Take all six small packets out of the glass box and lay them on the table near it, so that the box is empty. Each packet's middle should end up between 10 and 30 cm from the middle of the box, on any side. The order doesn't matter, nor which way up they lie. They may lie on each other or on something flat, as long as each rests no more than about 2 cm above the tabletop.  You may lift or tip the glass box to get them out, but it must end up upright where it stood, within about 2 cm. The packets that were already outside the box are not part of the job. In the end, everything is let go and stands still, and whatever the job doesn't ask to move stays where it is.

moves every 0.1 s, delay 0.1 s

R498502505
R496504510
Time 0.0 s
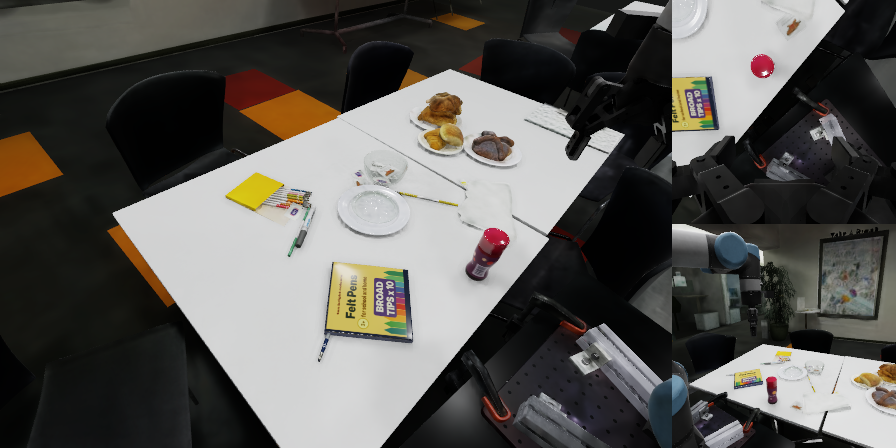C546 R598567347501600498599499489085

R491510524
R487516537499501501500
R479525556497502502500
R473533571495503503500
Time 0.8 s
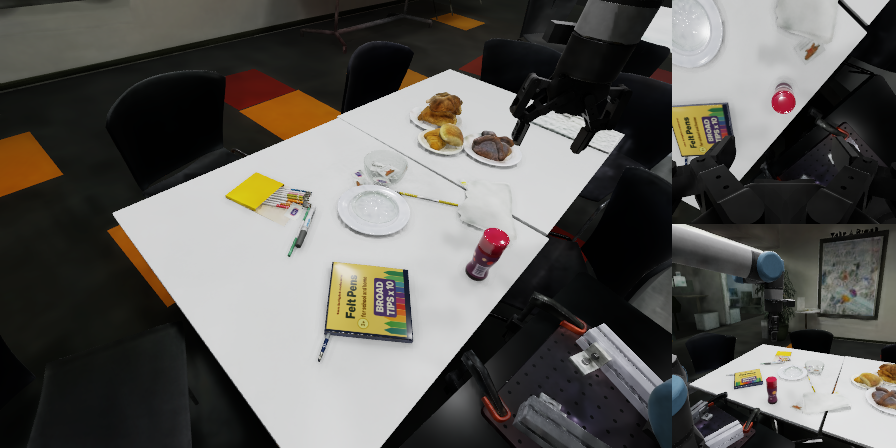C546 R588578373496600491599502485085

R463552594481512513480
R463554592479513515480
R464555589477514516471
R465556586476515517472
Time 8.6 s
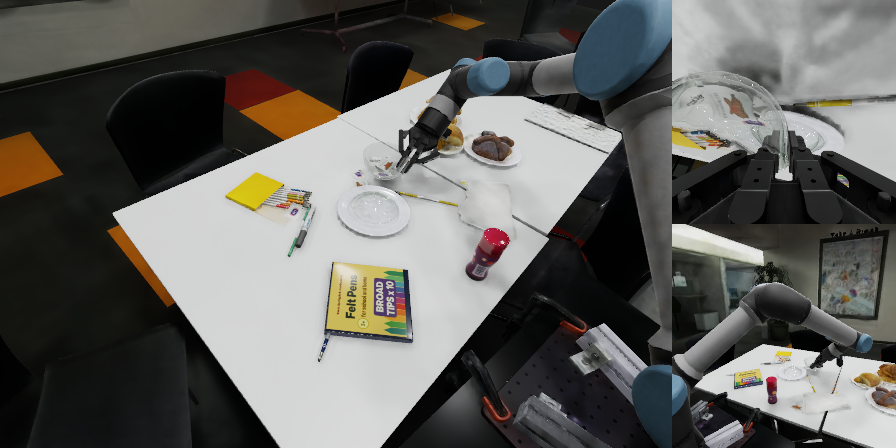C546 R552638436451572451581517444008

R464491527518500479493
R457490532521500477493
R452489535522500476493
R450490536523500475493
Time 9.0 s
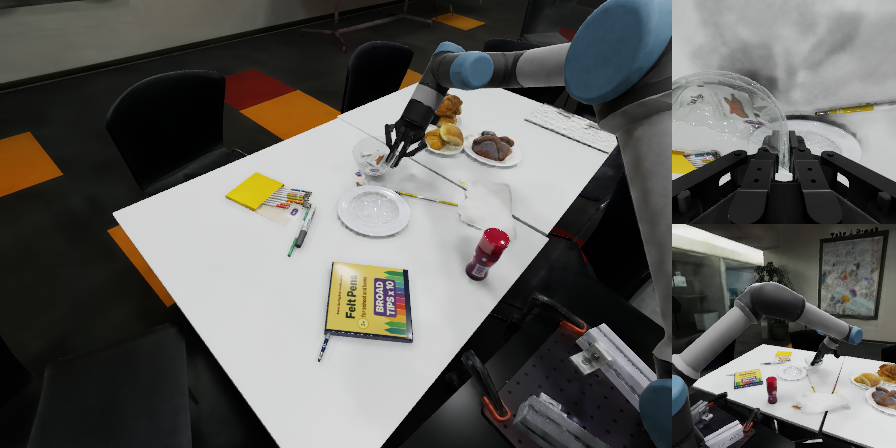C546 R544636442465586463584511446008

R450492536523500474493
R451494535523500473493
R452496534524500473493
R456498531524500472493
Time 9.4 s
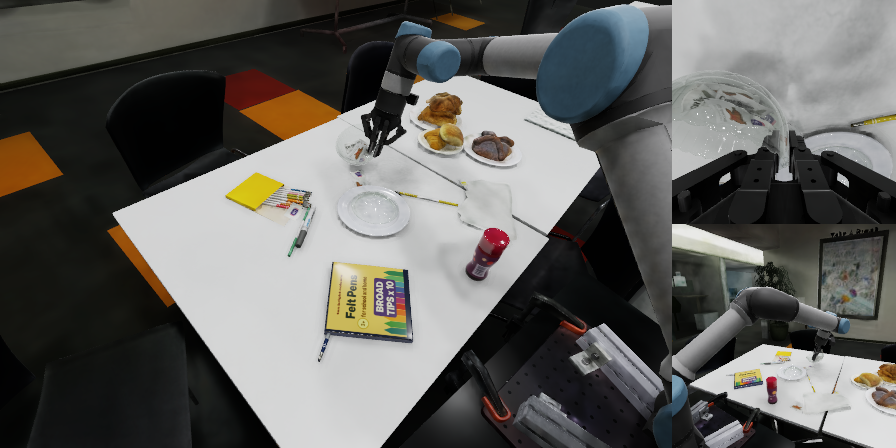C546 R533634450485597480585502448008

R459501529525500472493
R466503523525500471493
R472504518526500471493
R481504512525500472493
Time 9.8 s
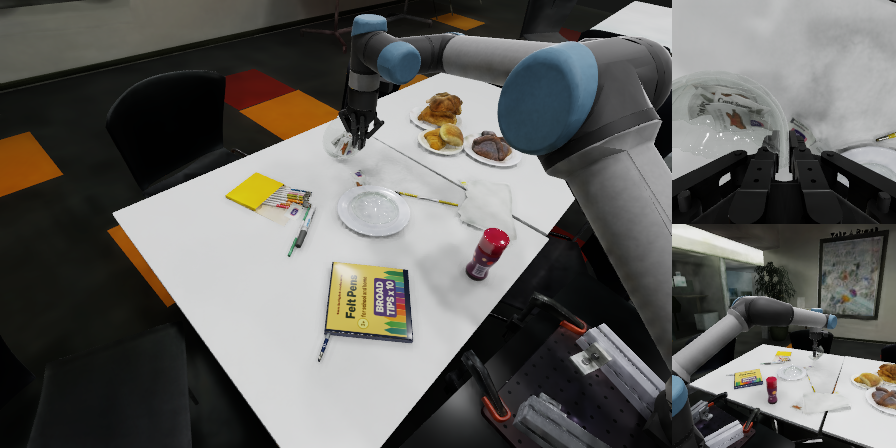C546 R524634456509600501585493448008

R487504507524500473493
R492503504522500475493
R495502502520500477493
R498500502519500479493
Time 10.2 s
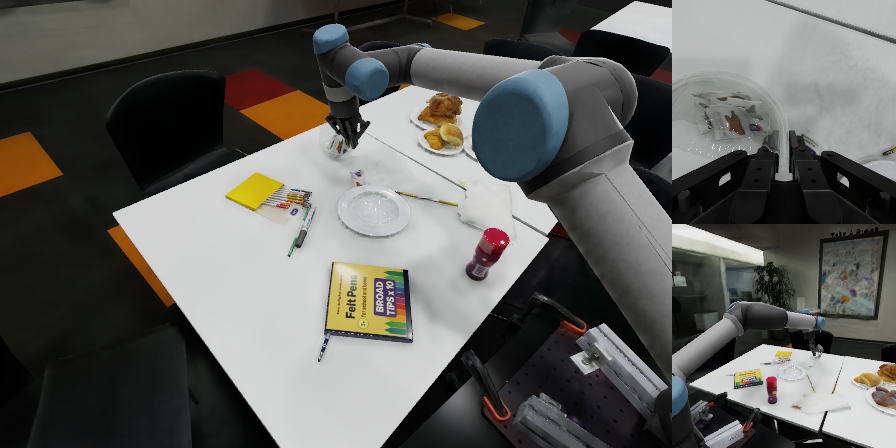C546 R521635458530593520583485446008

R500498502518500480493
R502497504517500481493
R505497505516500481493
R506498506516500481493
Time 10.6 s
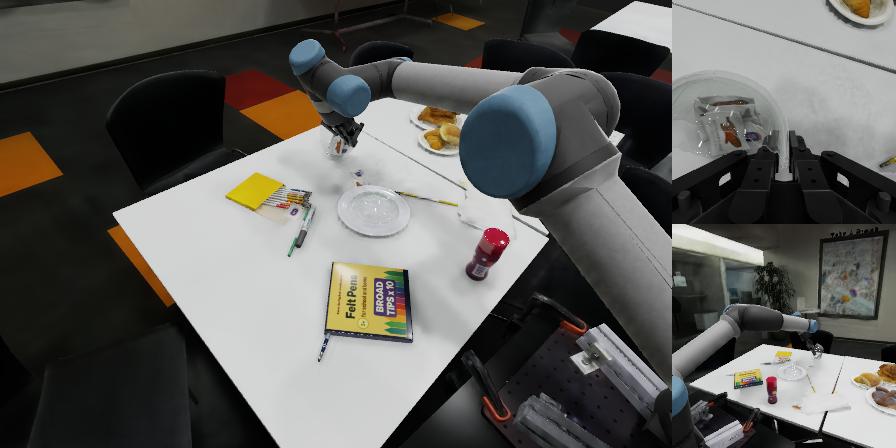C546 R521634459545583533580480443008

R507498507515500481493
R508498508516500482493
R508498508516500482493
R509498508516500482493
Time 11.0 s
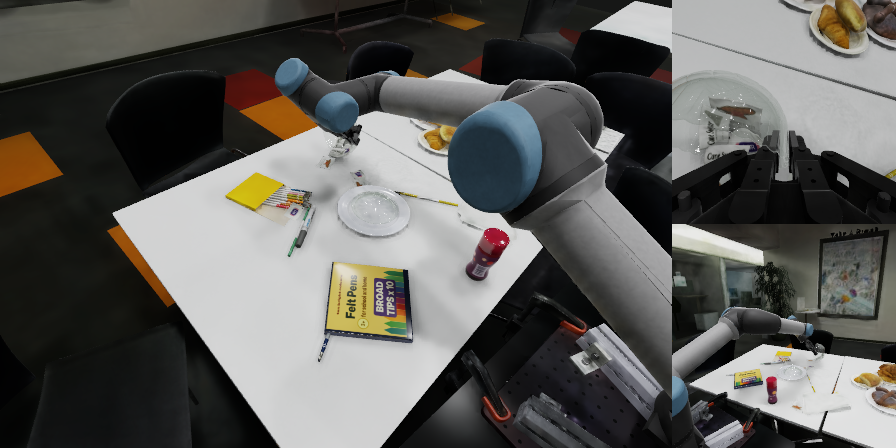C546 R523633461557570543576475440008

R509498508516500482493
R509499509515500482493
R509499509515500482493
R510499510515500482493
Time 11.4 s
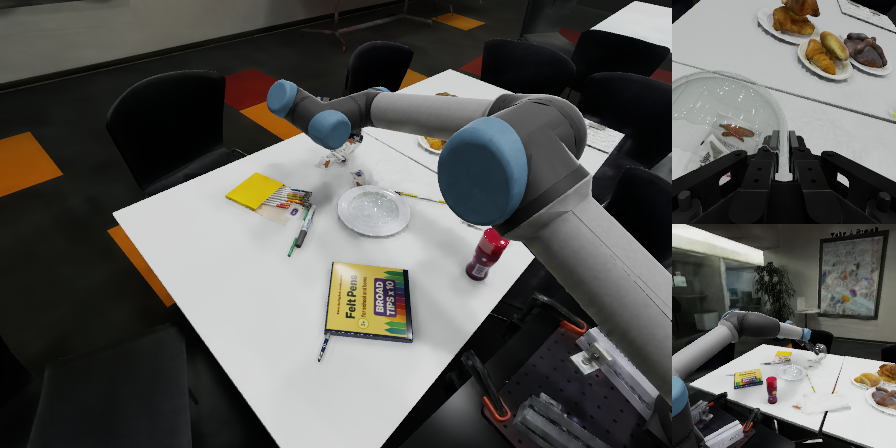C546 R526632463566555551572472437008

R511500510515500483493
R513500513513500485493
R516500514512500487493
R517499516508500491493
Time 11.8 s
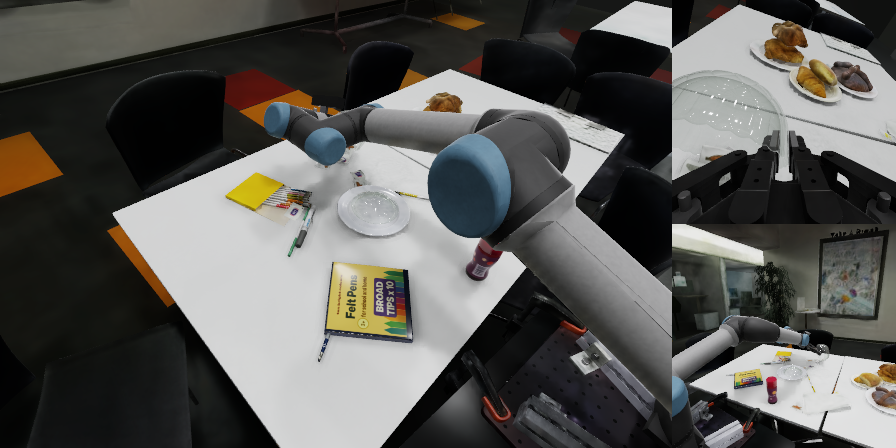C546 R529632465572539557568470433008

R519499517506500494493
R518500515503500496493
R515502513
R511503509
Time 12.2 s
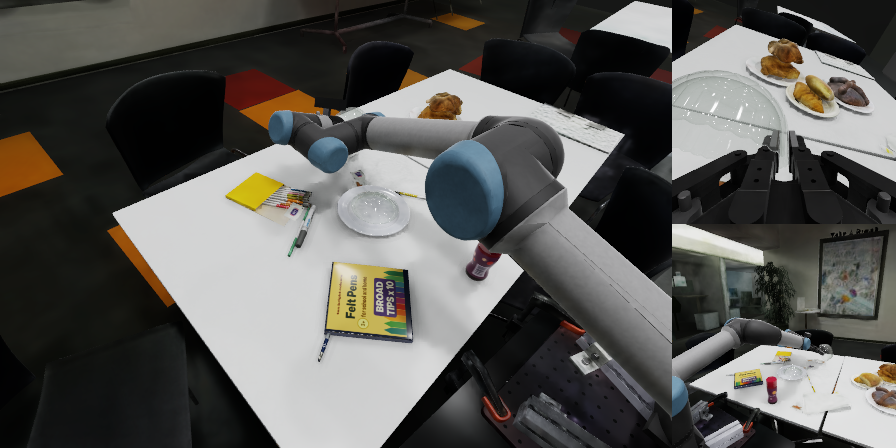C546 R533630469574533558567470432008

R508504506
R505504503
R504503502
R503503501
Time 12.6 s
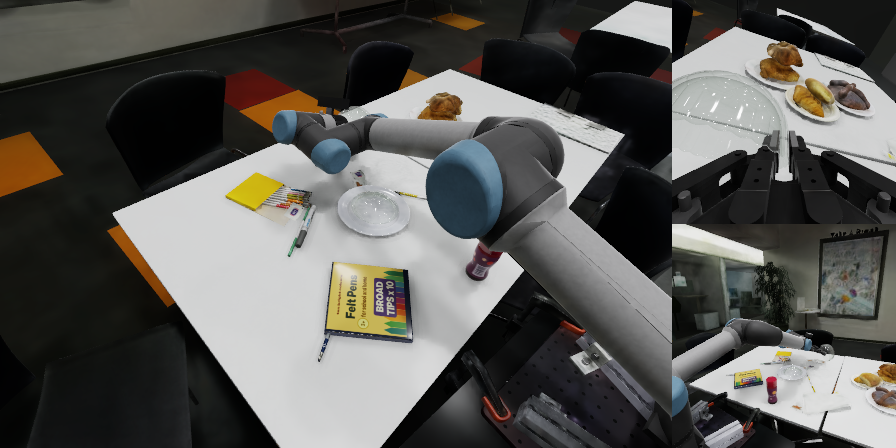C546 R534630470574533559567470432008

R502504501
R502503501
R502503501
hold
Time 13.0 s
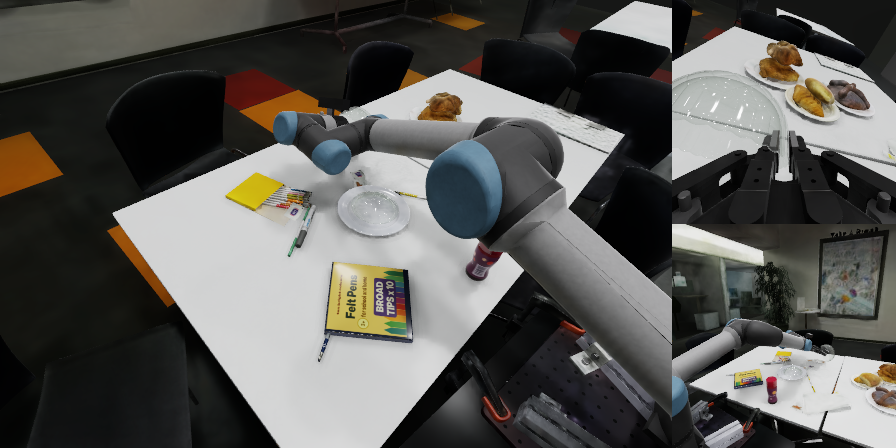C546 R534631470574533558567470432008

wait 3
R499498500
R499498500
hold
hold
R500497500498500503493
R500495500496500505493
R502490502491500511493
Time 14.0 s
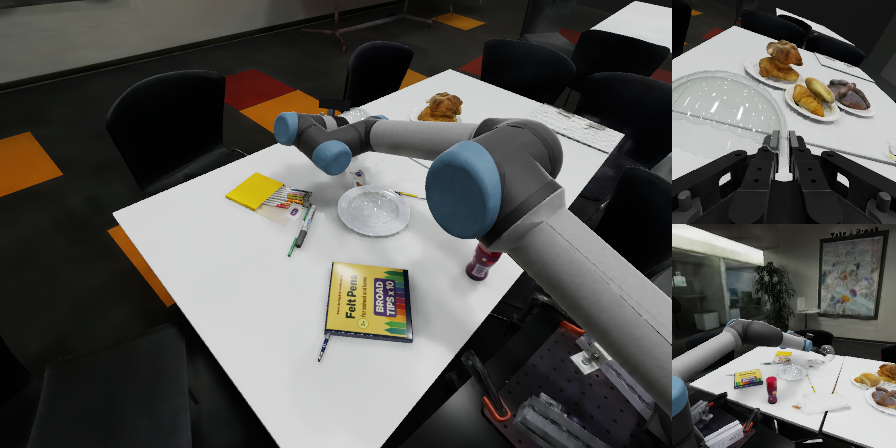C546 R535632471574534558567470432008

R505484504486500517493
R508484504479500525493
R510485503473500532493
R512491496469500536493
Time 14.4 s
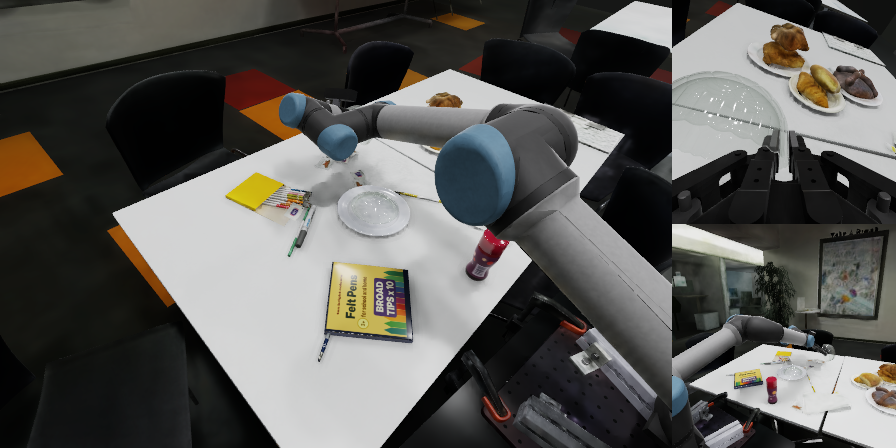C546 R536630472568552552571472436008

R514496489467500539493
R515499479467500540493
R517499470467500540493
R517499461467500540493
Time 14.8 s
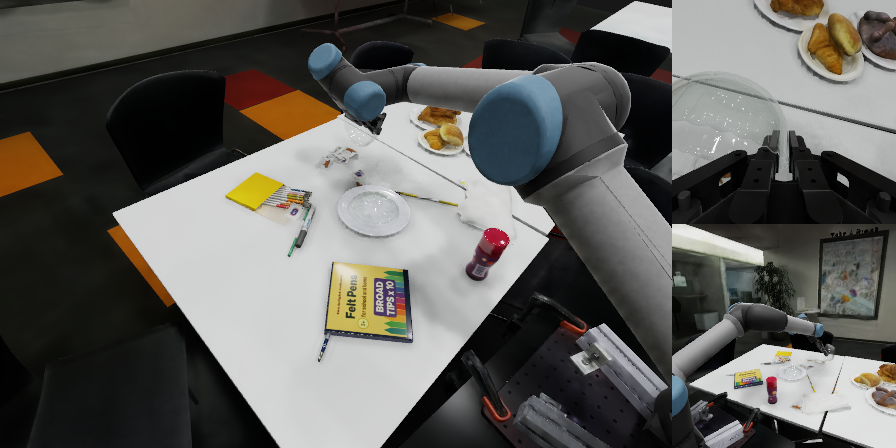C546 R540630469546582533579479443008

R517498455467500540493
R517498450467500540493
R517498447467500539493
R519498447468500539493
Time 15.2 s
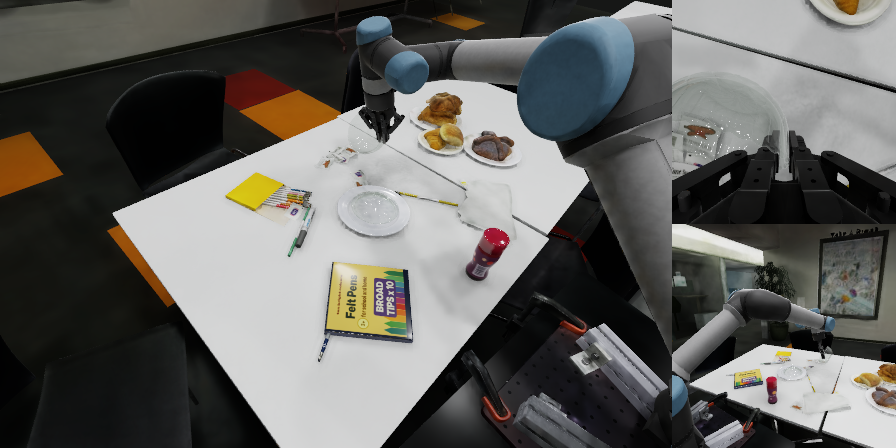C546 R544632459516598507584490447008

R521499448468500539493
R522500450468501539493
R522501453467501540493
R521506458467501540493
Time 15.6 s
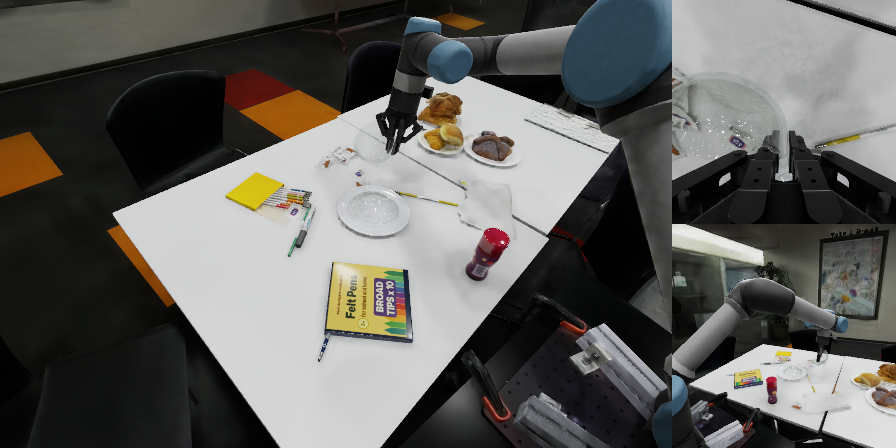C546 R549633446485597479586502448008

R519511462467501540493
R515520470471501536493
R512529476475501531493
R508531484482501522493
